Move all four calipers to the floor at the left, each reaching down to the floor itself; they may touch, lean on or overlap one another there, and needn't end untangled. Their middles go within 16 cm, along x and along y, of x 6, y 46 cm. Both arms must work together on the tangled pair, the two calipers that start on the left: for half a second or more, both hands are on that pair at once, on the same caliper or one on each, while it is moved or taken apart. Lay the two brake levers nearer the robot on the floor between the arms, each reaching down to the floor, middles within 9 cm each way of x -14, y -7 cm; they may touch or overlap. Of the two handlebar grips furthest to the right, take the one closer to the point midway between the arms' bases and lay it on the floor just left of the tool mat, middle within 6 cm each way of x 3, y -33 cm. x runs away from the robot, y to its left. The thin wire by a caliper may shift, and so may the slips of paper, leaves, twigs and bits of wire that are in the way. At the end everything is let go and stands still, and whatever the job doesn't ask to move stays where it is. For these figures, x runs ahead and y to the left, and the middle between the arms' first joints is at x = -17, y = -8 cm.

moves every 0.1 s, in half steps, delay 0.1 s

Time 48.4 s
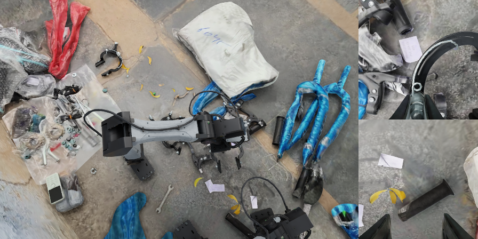C574 R571731225516599504528500404047 L541734299539592506517499401013

L435488572502478501490
L437488570500480500490
L436490567500480500490
L437488566500482500490
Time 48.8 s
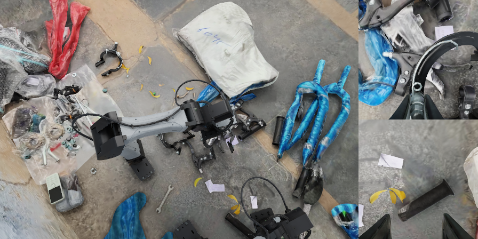C574 R571731225516599504528500404047 L532734312537592512531500405013

L438488564500482500490
L438490564498482499490
L438492561497484500490
L439492560497484500490
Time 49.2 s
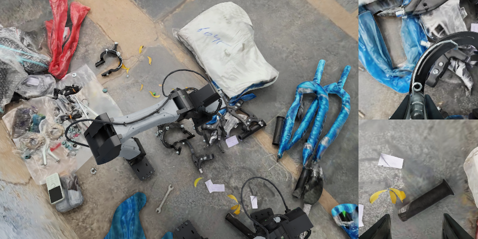C574 R571731225516599504528500404047 L523734325535592517543500410013

L440490558498484499490
L440490558498484499490
L440490558498484499490
L443490558498484499490
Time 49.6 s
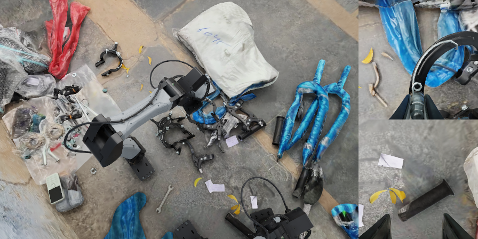C574 R571731225516599504528500404047 L515734335533592520552500415013

L445490559498484499490
L448490561498484499490
L453488565498484499490
L455484569500484497490
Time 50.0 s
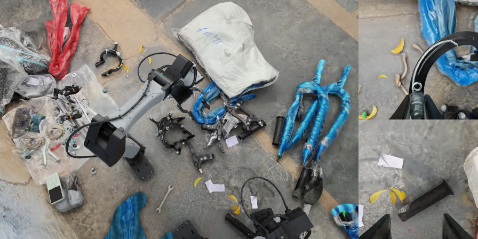C574 R571731225516599504528500404047 L505734346530592524562500422013

L455484569500484497490
L455484569500484497490
L454484570500484497490
L454484570501484496490
